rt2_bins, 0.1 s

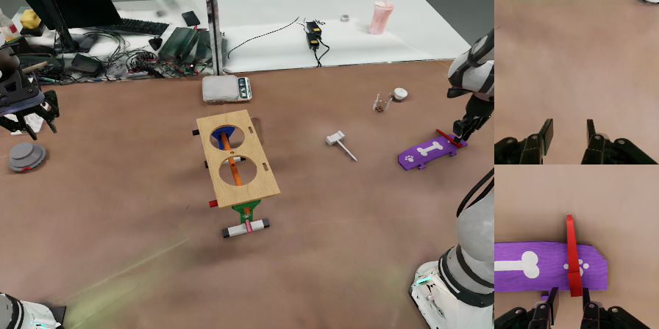R 467 -811 48, -11 -1 -99, 29 -96 -2, 30. L 386 442 305, 0 0 -100, -41 91 0, 42. Camera -202 3 857, 62 -6 -79, -10 -99 0

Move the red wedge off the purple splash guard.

0 128 128 127 128 128 128 166 128 128 128 128 128 128 134
